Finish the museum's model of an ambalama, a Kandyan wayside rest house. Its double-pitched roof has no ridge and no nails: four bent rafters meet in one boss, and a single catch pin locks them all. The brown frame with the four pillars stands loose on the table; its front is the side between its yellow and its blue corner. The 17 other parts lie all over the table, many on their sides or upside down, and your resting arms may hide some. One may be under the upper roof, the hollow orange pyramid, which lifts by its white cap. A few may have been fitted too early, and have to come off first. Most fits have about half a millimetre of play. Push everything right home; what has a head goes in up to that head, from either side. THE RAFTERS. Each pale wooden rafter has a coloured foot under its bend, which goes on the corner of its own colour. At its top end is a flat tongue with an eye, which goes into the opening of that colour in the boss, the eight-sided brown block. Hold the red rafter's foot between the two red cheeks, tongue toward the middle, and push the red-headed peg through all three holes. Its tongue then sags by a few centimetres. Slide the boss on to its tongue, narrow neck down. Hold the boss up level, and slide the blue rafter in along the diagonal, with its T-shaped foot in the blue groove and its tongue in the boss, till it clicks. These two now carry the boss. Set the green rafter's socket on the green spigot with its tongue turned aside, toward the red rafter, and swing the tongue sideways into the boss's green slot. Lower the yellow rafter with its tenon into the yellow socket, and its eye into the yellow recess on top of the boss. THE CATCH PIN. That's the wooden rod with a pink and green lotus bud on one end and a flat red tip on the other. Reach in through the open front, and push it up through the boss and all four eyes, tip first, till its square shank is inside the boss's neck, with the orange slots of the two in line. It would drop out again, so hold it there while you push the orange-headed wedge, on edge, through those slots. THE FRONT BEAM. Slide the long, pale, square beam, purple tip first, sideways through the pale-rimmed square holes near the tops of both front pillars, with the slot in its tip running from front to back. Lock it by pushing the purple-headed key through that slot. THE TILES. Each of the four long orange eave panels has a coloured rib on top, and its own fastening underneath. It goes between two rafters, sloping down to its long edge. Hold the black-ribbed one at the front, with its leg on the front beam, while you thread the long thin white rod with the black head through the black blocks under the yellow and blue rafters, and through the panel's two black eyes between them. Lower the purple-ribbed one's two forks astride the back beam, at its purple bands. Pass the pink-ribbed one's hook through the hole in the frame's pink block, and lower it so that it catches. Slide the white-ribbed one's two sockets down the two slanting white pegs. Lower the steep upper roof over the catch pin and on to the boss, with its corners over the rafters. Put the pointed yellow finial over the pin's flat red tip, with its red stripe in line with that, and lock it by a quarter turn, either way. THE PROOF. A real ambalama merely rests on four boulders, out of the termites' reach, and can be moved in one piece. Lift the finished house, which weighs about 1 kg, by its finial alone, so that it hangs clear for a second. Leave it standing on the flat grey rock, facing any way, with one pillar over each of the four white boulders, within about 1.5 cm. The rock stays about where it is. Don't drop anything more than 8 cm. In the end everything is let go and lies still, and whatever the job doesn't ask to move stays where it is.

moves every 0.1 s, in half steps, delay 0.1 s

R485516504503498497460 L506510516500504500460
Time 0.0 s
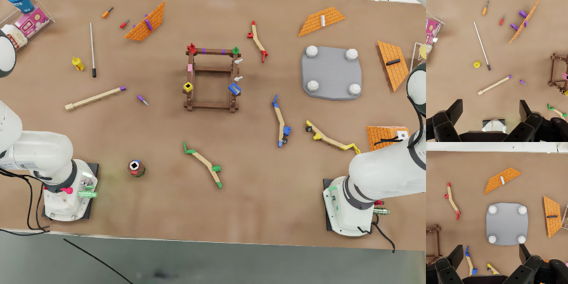C569 R617690456503600508600497495087e630636333 L382681455504599488599494491087e371634348

R472530510507496496460 L511518532501508502460
R446564519513494494460 L522542565501512504460
R431582523518492490461 L526558582501516507460
R425598525518488490472 L529578585499518506468
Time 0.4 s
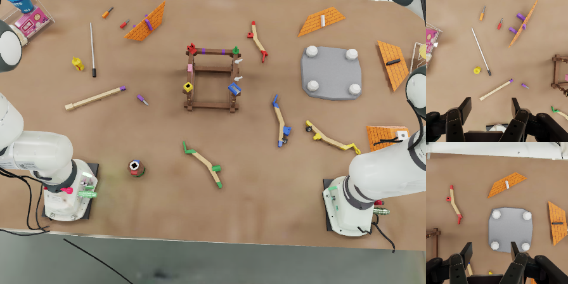C569 R608699459505599514600495499059e628636332 L385687463502599488599496484061e372637355

R428598526518486493482 L524584576501516504478
R439598527517486496492 L518588566503514503487
R436602526519486498500 L518592560501514502500
R435604522516484500500 L517602556501512502500
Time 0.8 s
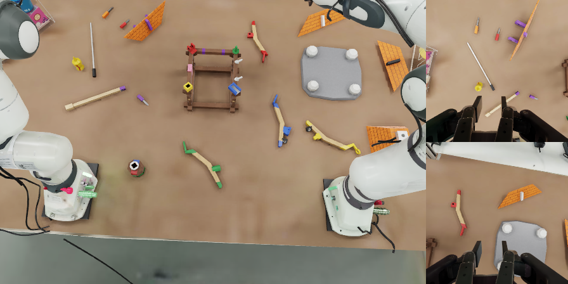C569 R593720464507596527599490509036e626637334 L390707479498599488596499472033e375645369

R439604524514482501500 L517604556501512502500
R443606526513482503500 L517602549501512502500
R441608523511482504500 L515602547501510502500
R442608521511482507500 L512606547501510502500
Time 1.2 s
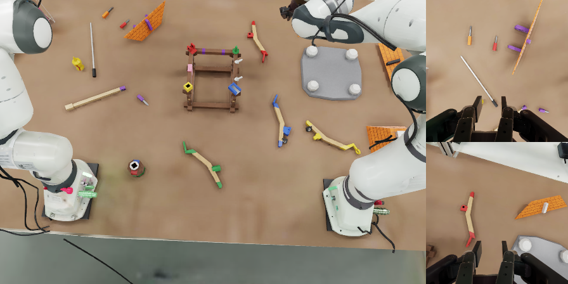C569 R579743469501593537597490522036e623641343 L394730489496599489593499464033e377654379

R447606523511482507500 L514606545501510502500
R448608522509482508500 L514608543501510502500
R448608522508482509500 L513606541501510502500
R455592521506484511500 L512606540500508500500
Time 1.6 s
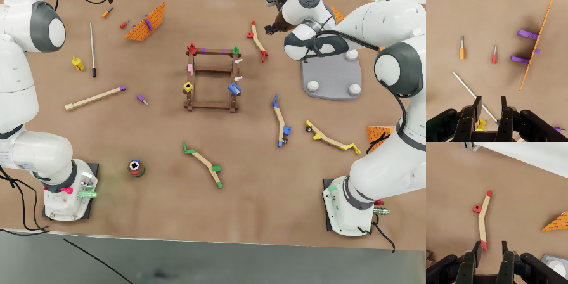C569 R567767472491590542593494535036e621649357 L396753498494599489590500457033e379666389

R464580519505486509500 L512606540500508500500
R476552515504490505500 L510594534500508500500
R482536512503494503500 L509580529503506500500
R492514506 L507550521
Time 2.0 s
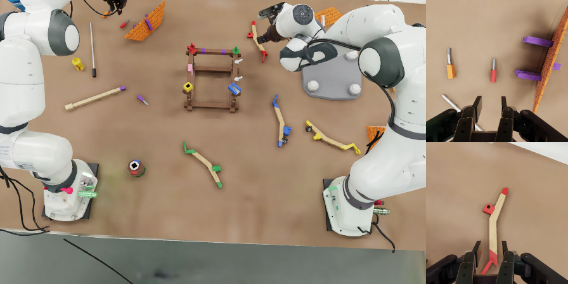C569 R561782475482589542590498543036e619659367 L399774504494599489588500452033e381680396

R498502504 L504534515501502502500
R501496502 L501514507
L500502503
L498496501
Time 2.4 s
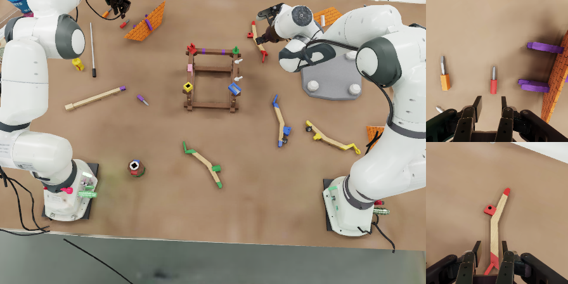C569 R560784476481588543590498544036e618661368 L400783507493599490587501451033e382687399

L500496500
hold
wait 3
R496526514 L499528498499502498500
R492552528 L497558497499504498500
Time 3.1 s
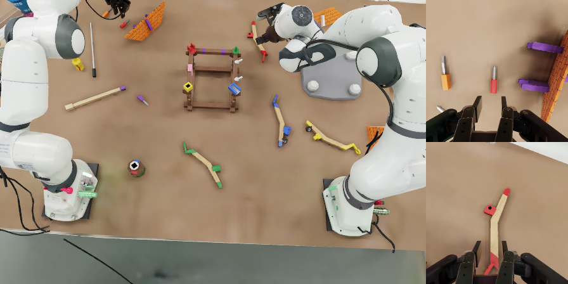C569 R560784476481588543590498544036e618662369 L399783507493599490587501451033e382688399

R488558533 L499562498
R488548533 L499550498502504499500
R490540529 L497540497
R491534523 L497538497
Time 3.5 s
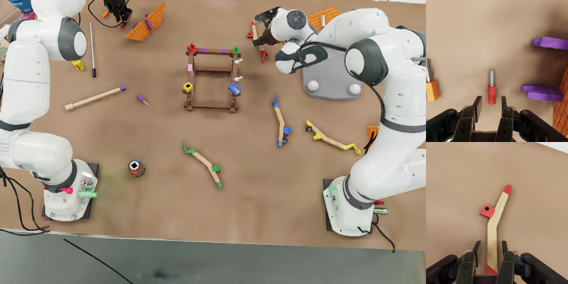C569 R558794481481588543590498544036e615670374 L399794506494599489586500448033e381691400

R491530518 L498532501
R498508510501500502464 L500508503500500500466
R498500504500500500464 L500498503500500500466
R498500501500500500467 L498498501500500500469
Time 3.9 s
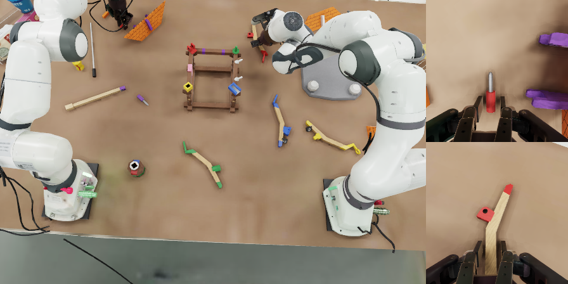C569 R557799483481588543590498544033e614675377 L399799505494599490586500448030e381693401

R498500501500500500477 L500500500500500500479
R500500503500500500483 L500500500500500500486
R500500503500500500483 L500500500500500500486
R500500503500500500483 L500500500500500500487
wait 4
R500492500 L500490500
R500482500 L500482500
R500460497 L500460500
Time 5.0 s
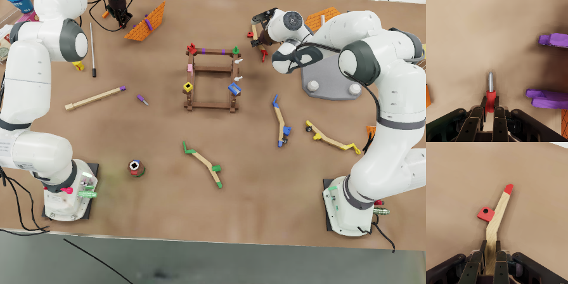C569 R557798484481588543590498544017e614675377 L399799506494599490586500448013e381693401

R502448496 L499448498
R501438494 L499438498
R501436494 L499436496
R501464494 L500464497
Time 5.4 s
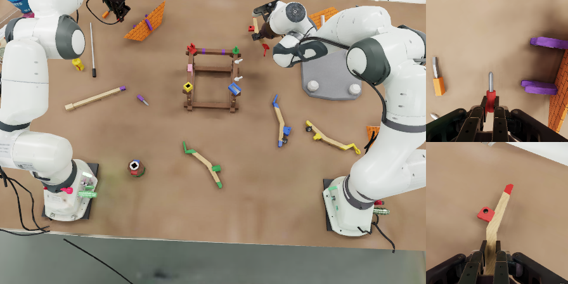C569 R557787484481588543590498544016e616668374 L399787506493599490586500448013e381688399

R503490495 L500492497
R502508496 L502510499
R499502498 L501504502
L501496502
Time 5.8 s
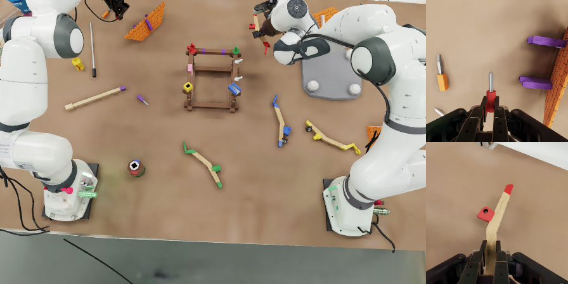C569 R557784484481588543590498544016e618666372 L399785506493599489586500448013e381686399

hold
hold
hold
R492482494502496496490 L511490485499500498490
R484466487504494489490 L521480472497502497490
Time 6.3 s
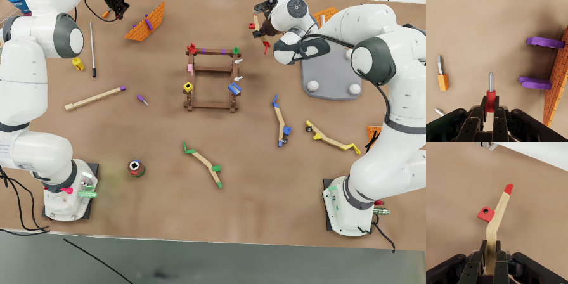C569 R557783484481588543590498544016e617665371 L399784505494599489586500448013e381684398

R466430474507490476490 L544458443495506491490
R454406466509486467490 L558446426494506487490
R444398460511484463490 L565446413493506485490
R448406462512484461490 L562452415496506485490
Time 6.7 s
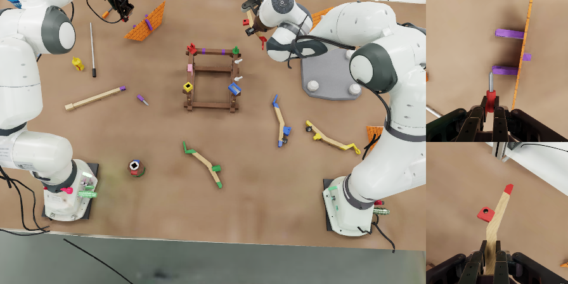C569 R549770479490588546584483552016e612658364 L408776495500599486584492446013e381674393

R444416466513484459490 L567462414494506484490
R438414463514482457490 L567464411493508485490
R433416459514480455490 L568466410493508485490
R436424460514480455490 L570470412493506485490
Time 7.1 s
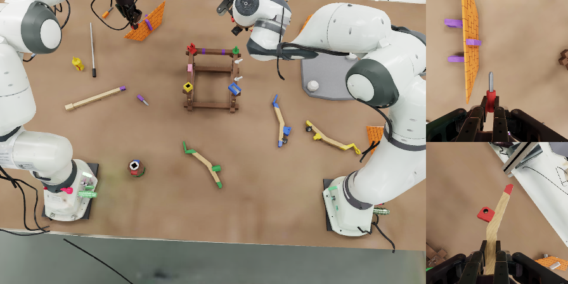C569 R534748469512583555563451561016e602652352 L424766475511597479578479441013e380657382

R434438461514480455490 L568478410494506484490
R430444462514478455490 L568482410493508482490
R430458462516478453490 L572488408493508482490
R430464462516480453490 L573490409492506484490
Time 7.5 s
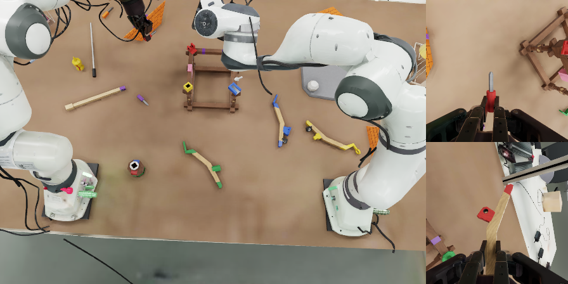C569 R520735459528570566531428563016e593653346 L440761455521594473571466438013e380649373

R427478459516480453490 L571498410493506485490
R426484460514478455490 L570502412494508484490
R428496463516478456490 L566506433496506485490
R430504465516480456490 L565508449495504488490
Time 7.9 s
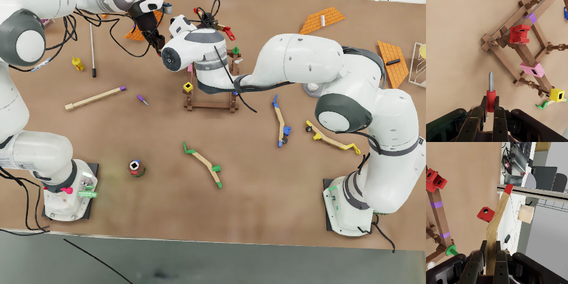C569 R504731449536551578493418557016e581661342 L455760436530589466563455437013e381645367

R438522468514482460490 L552508481496502493490
R446532472512484467490 L543508498
R467536488509490480490 L527504511
R481534495505494488490 L519502510
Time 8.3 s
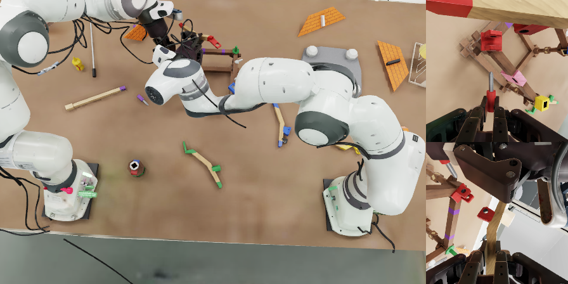C569 R492737441537534587464419547016e570671339 L466761431534587464560451437013e383645368

R490526500503498495490 L506500508
R493518501 L502500506
R497506503
R497500503
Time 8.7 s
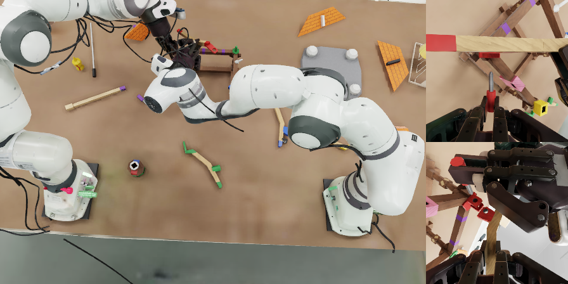C569 R490743440537531588460420545016e567675338 L467761432534587464560451437013e384646369

R498496501
R498498501
hold
hold
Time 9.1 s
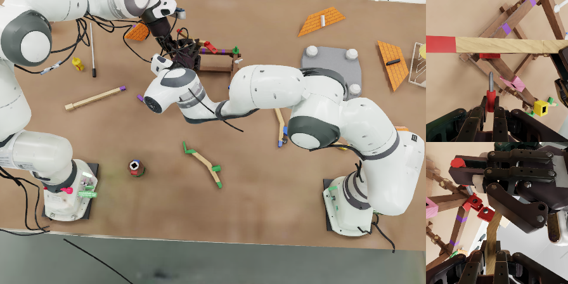C569 R490743440537531588460420545016e567676338 L467761433533587464560451437013e384647369

hold
R497500505499502498490
R495500507497504500490
R494506505
R498512501
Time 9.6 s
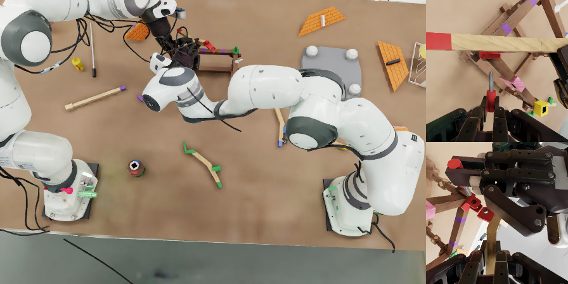C569 R489743441538531587460421546016e567677339 L467761433533587464560451437013e384647369

R500512500
R500510500
R500510500
R500510500
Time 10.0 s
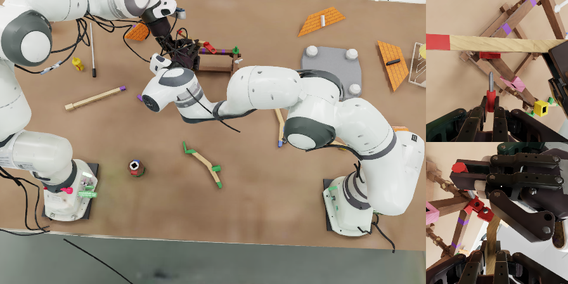C569 R489745441538532587460421547016e566679339 L467761433533587464560451437013e384647369

R498512501
R498512501
R498510501
R498510501
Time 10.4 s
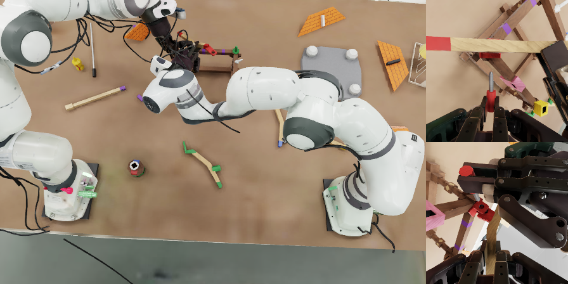C569 R490747441539532587461421547016e566680339 L467761433533587464560451437013e384647369

R497510503
R497510503
R497504503
hold
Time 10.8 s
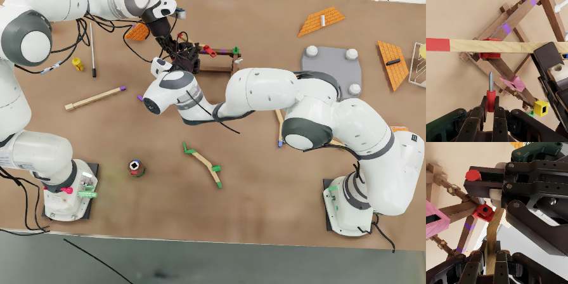C569 R489749441539532587461421547016e565681340 L467761433533587464560451437013e384647370

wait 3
L503500503
L508500506
R501500502 L510500510
L513498510
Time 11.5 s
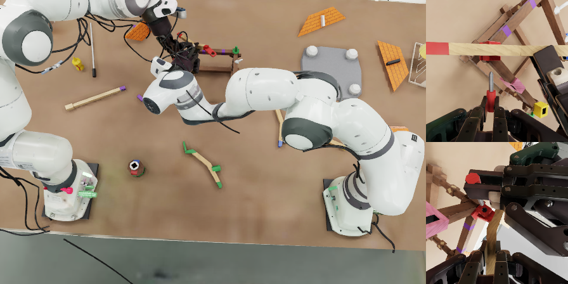C569 R489749441538532587461421547016e565681340 L468761434533587464560451437013e385647370

L510498510
L507498505
hold
hold
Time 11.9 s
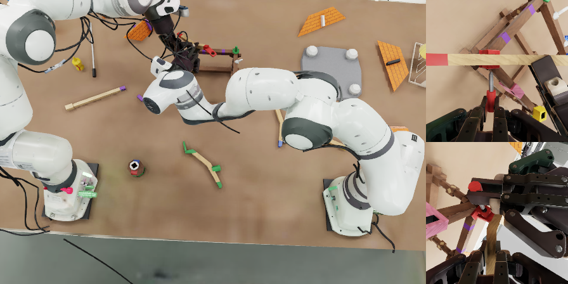C569 R489749441538532587461421547016e565681340 L470761435533587464560451437013e385649372

hold
R502502499
L499498498
L503498503
L506498508
L509500508
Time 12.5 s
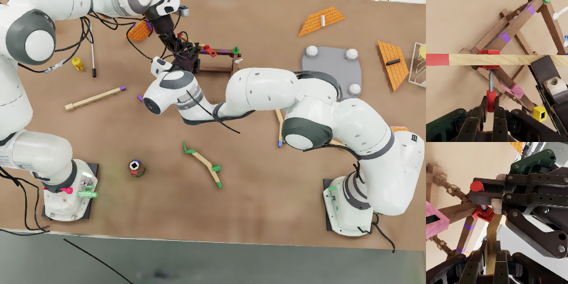C569 R489749441538532587461421547016e565681340 L470761435533587464560451437013e385649372

L510502510
L510502510
L510500510
L510502510
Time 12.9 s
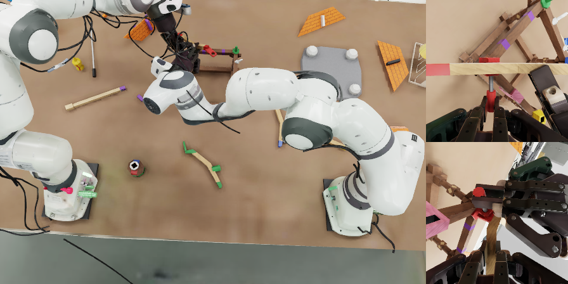C569 R489749441538532587461421547016e565681340 L472761437533587464560451437013e386650373

L510502510
L510500510
L512500511
L513500510
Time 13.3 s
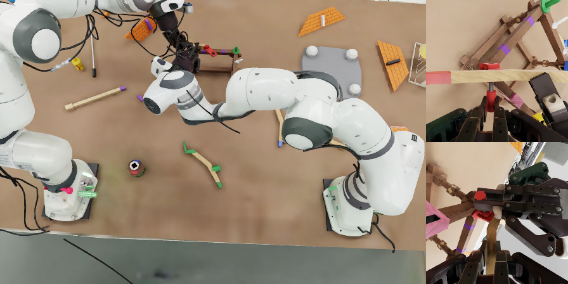C569 R490749441538532587461421547016e565681340 L474761439533587464560451437013e387652375

L509500508
L510500510
L513500510
L513500510
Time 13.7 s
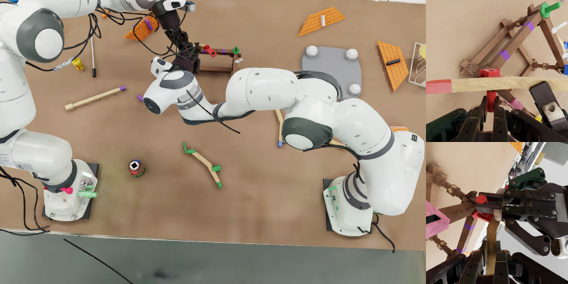C569 R490749441538532587461421547016e565681340 L476761441533587464560451437013e388653376

L508502506
hold
hold
hold
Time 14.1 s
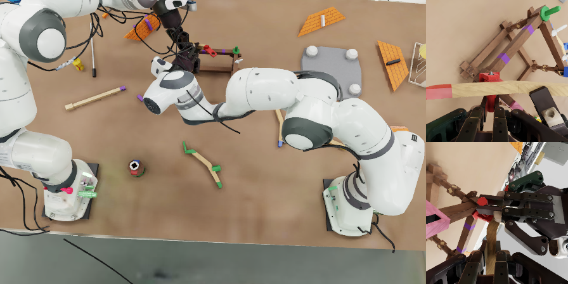C569 R490749441538532587461421546016e565681340 L477761441533587464560451437013e389654377

L503500500499500498514
L503500500499500498509
L503500500500500497509
hold
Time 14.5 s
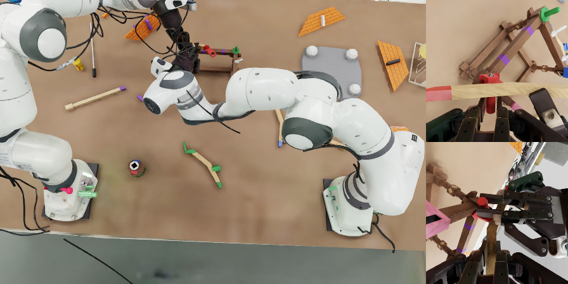C569 R489749441538532587461421546016e565681340 L477761442533587463560450437021e389655377

hold
hold
hold
hold
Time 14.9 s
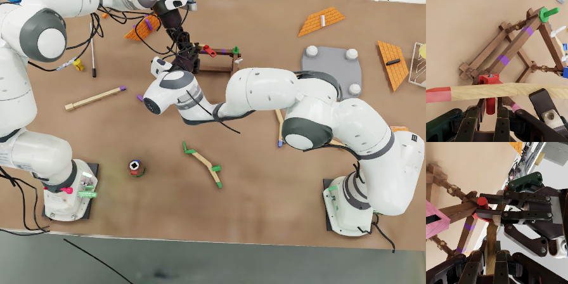C569 R489749441538532587461421546016e565681340 L477761442534587464559450437022e389655377

hold
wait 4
R503504497508500506490 L497490505
R506508495516500513490 L492480509
R508510494521498513490 L487468513
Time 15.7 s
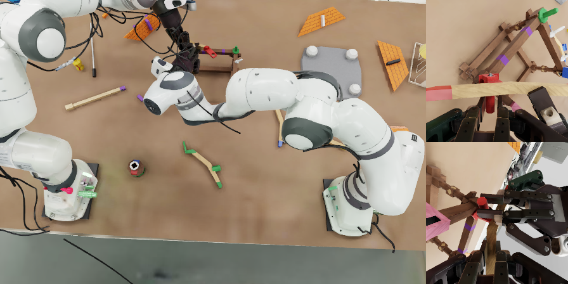C569 R490750441538530588464418544016e565680339 L477760442534587464559450437022e388654377

R508510494519498513490 L486466514
R505504496509498508514 L483460517
R504500499501498502510 L481456518
R503500500500500500510 L481456518
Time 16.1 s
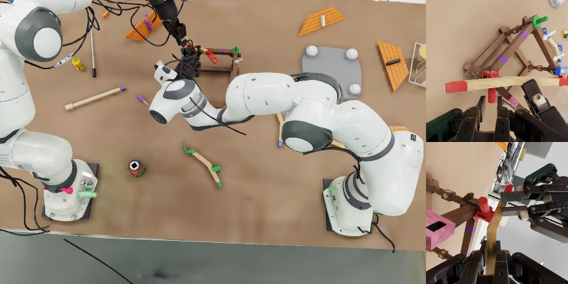C569 R491751440535523591470411534020e565680338 L474752445535587464559450437022e387653376

L483462517
R495496488 L490482510
R491492479 L497494503
R488490466
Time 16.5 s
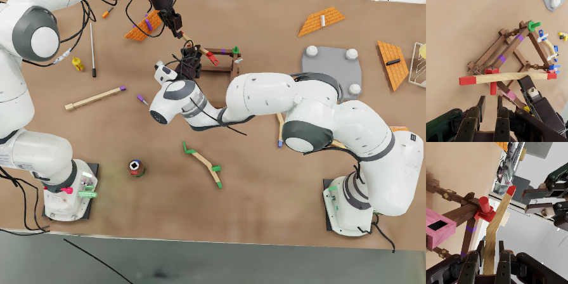C569 R491751440535523591470411534026e565680338 L471745448535587464559450437022e385652376

R488490463
R490488462
R490488466
R491492471
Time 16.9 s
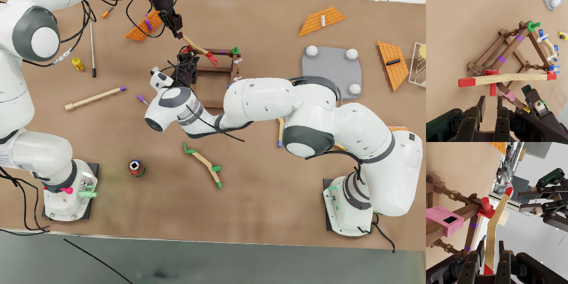C569 R487749432535523591470411534026e564679334 L471746448534587464559450437022e386652376

R495496481
R497496484
R496496485
R496494483
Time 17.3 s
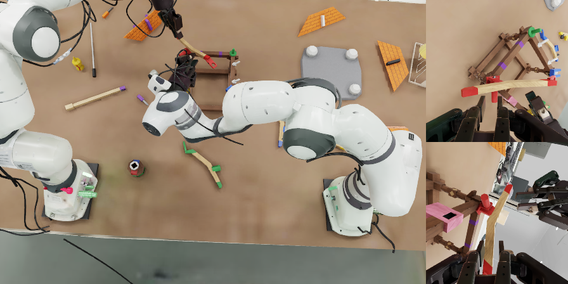C569 R486748428535523591470411534026e563678333 L471746448534587464559450437022e386652376

R496494483
R496496485
R497496487
R498496491
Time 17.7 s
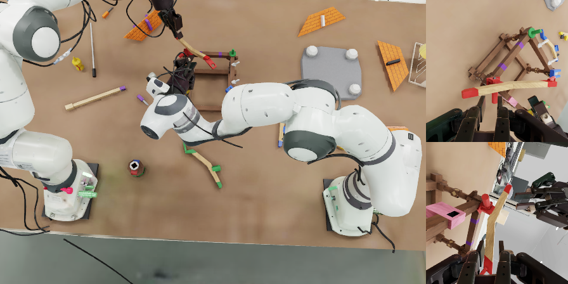C569 R485748425535523591470411534026e563678332 L471746448534587464559450437022e386652376

R500496497
hold
hold
hold
hold
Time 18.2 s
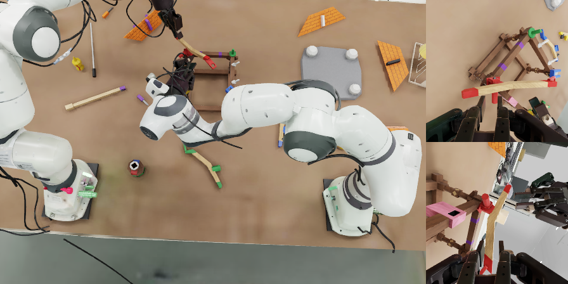C569 R485747424535523591470411534026e563678331 L471746448534587464559450437022e386652376

hold
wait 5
R491488486498500507540 L501492492508504504540
R484476471494500515540 L503482482516508507540
R469454440489502527540 L509460461533516512540
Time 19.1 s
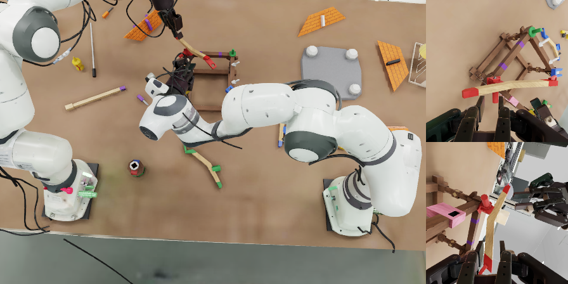C569 R484746422534525590473410535034e564676331 L471745447532588466559453434029e386650373

R459444422486502537537 L509448448544522516537
R452452407483504542527 L509444441548524515528
R453466404483508545517 L506448444547524513520
R450488401483510545508 L504452448547526510511
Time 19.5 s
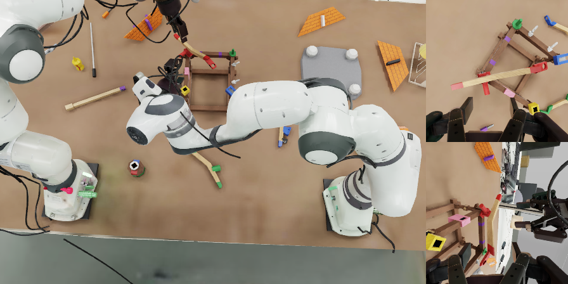C569 R474735405526544586501411545072e568668326 L474733437519598491549483414065e386638354

R447496398483510545500 L507448445548528507500
R448512395482514544500 L507444442546528506500
R449518400482514544500 L506444444545530504500
R448534403482516541500 L508444444545532502500
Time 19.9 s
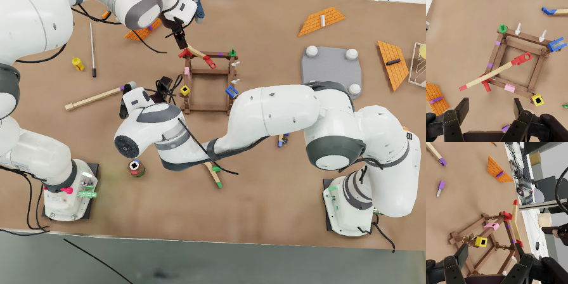C569 R463735383515562577534424555075e569665322 L477721426514596522529517406072e382631330

R450544404482516541500 L510444443543534498500
R451552406482518538500 L507444442542536497500
R452556410481518536500 L508442444540536495500
R454564413481518534500 L509442441541538493500
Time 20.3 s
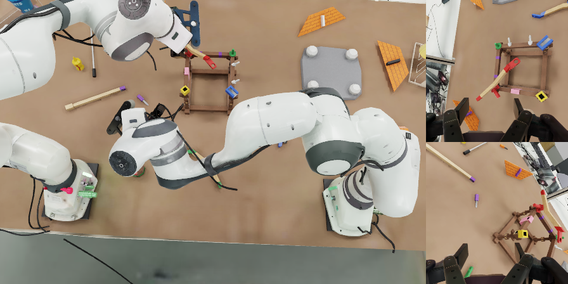C569 R453744361503575566562446558075e567666320 L480707414525585546504547412072e374631309

R454568416481516534500 L509442438538540492500
R457574416483518532500 L507442440535540489500
R458576418481518531500 L510442440532542489500
R461580424482518528500 L510442440531544487500
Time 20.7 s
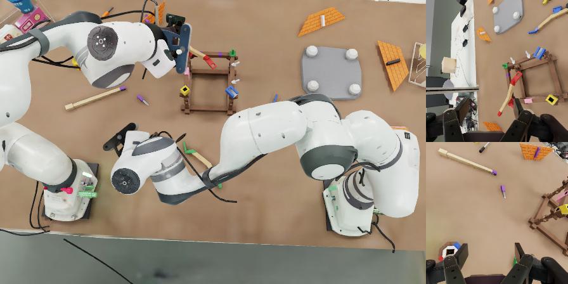C569 R443759343491583555580472554075e564671318 L484693401546568557484570430072e362634295

R462582428483516527500 L510442440528544487500
R467576441485514523500 L507450448523540487500
R471566452490512519500 L506460454517536489500
R480544472493508514500 L503472469512526493500
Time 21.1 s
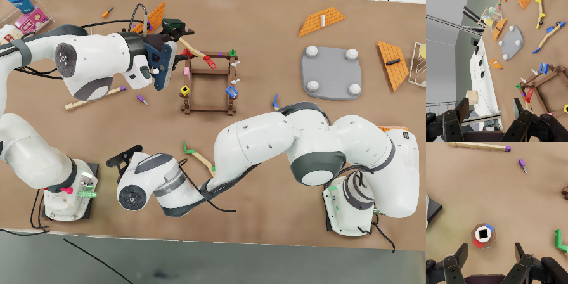C569 R437774328483587547588492547075e560677316 L487681390566553553473583451072e349637295

R483530480495506509500 L502480477509516495500
R492512494 L498492491506506498500
R496504501 L497500497
R497500503 L496504501
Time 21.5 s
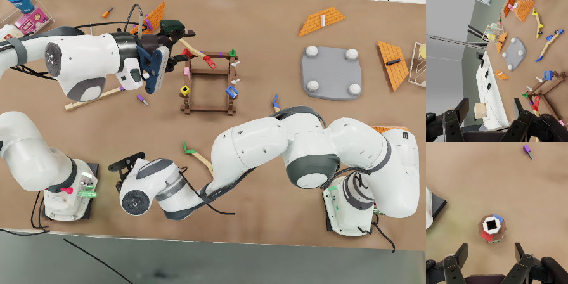C569 R434781324479587544590501543075e558681315 L488677385575547547471587460072e342637300

hold
hold
hold
hold
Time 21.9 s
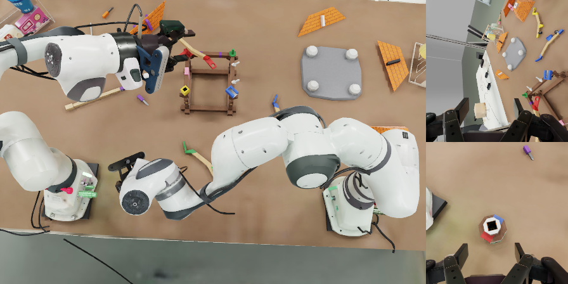C569 R434781324479587544590501543075e558681315 L488677386575547547471587460072e342637301

hold
hold
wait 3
R500486503497496497500 L500490497505504506500
R498472507493492495500 L502480496509508514500
